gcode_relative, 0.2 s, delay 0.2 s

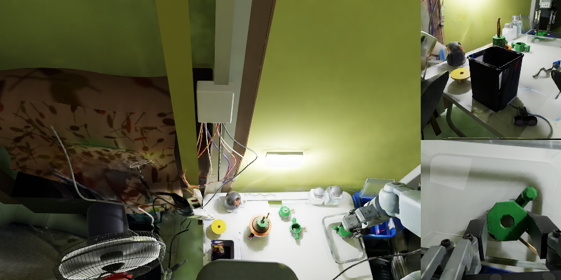R 359 -439 31, -7 21 -97, 94 33 0, 40. L 188 96 128, 67 -74 -9, -74 -67 0, 100. Camera 15 54 1300, 49 1 -87, 2 -100 0

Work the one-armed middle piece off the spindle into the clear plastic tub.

T1 G91 G1 X-0.1 Y-0.1 Z-1.6 A0.0 B0.0 C0.0 S0.0
T2 G91 G1 X0.0 Y0.0 Z0.0 A0.0 B0.0 C0.0 S101.1
